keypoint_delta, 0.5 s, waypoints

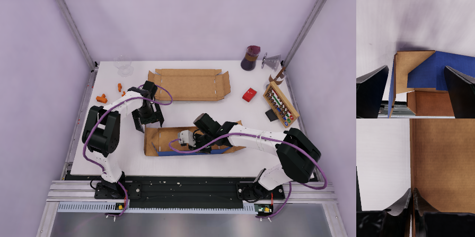R 64 915 345, -57 82 -1, -3 -1 100, 3. L -150 926 475, 3 99 11, 95 -6 30, 85. Camera 966, -2 87 49, 100 2 0

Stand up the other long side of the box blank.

R498501503500500514501500505 L482513496525485499535509507
